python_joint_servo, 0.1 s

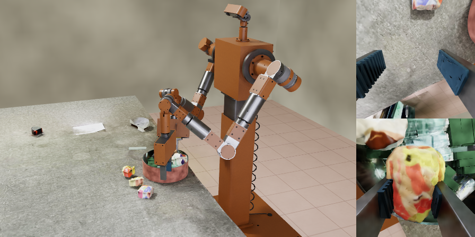R joints 123 -107 -113 -89 13 107 -28, 376 37 81, 16 34 -92, 89 -46 -1, 31. L joints -126 -85 114 -98 -22 128 4, 509 340 140, -1 0 -100, -57 -82 0, 65. Camera 941 1680 888, -32 -88 -34, -94 34 0
right.servo_j([2.143, -1.868, -1.978, -1.554, 0.222, 1.865, -0.494])
right.gripper.move(0.031)
left.servo_j([-2.193, -1.491, 1.987, -1.710, -0.387, 2.238, 0.063])
left.gripper.move(0.065)

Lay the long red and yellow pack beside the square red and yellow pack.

right.servo_j([2.148, -1.869, -1.975, -1.553, 0.223, 1.865, -0.494])
right.gripper.move(0.000)
left.gripper.move(0.066)
